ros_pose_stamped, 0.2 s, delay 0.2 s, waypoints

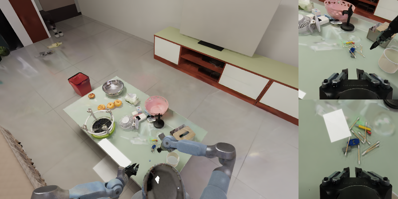R 504 -58 103, 24 18 -95, 46 -88 -5, 14. L 372 126 175, 68 -41 -61, -38 -90 19, 22. Camera -103 45 1387, 69 -3 -73, -5 -100 -1
right_pose: {position: {x: 0.5036, y: -0.0578, z: 0.1035}, orientation: {x: -0.960, y: -0.232, z: -0.142, w: 0.061}}
right_gripper: {position: 0.0143}
left_pose: {position: {x: 0.3723, y: 0.1257, z: 0.1751}, orientation: {x: 0.886, y: -0.138, z: 0.410, w: 0.169}}
left_gripper: {position: 0.0216}

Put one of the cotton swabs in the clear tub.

right_pose: {position: {x: 0.5554, y: -0.0515, z: 0.0531}, orientation: {x: -0.965, y: -0.244, z: -0.091, w: 0.027}}
right_gripper: {position: 0.0142}
left_pose: {position: {x: 0.3614, y: 0.1440, z: 0.1739}, orientation: {x: 0.878, y: -0.132, z: 0.425, w: 0.174}}
left_gripper: {position: 0.0225}
